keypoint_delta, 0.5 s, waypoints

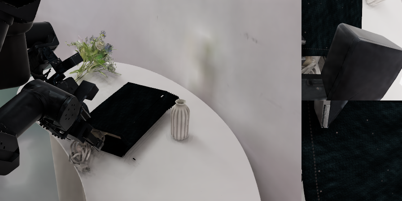R -183 710 1017, 33 83 46, 81 0 -58, 67. L -206 636 1046, 59 75 -29, -46 1 -89, 17. Camera 736, 0 48 87, 100 0 0

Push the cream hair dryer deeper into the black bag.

R474465448512472528510471544 L501499501505502512490502482
